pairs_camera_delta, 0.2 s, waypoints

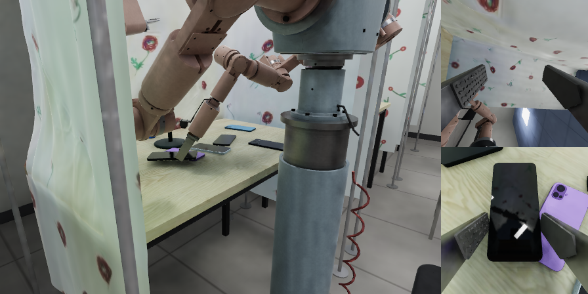R -123 17 866, -54 81 22, 0 -27 96, 73. L -219 -434 822, 33 -44 83, -30 -89 -35, 82. Camera 315, 0 -95 -30

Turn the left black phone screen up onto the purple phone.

R: position x=+0 y=+2 z=+4 rotation rx=+1.9 ry=-0.8 rz=+0.3 grip=-41 | L: position x=+2 y=+3 z=+2 rotation rx=-0.5 ry=-0.1 rz=+0.3
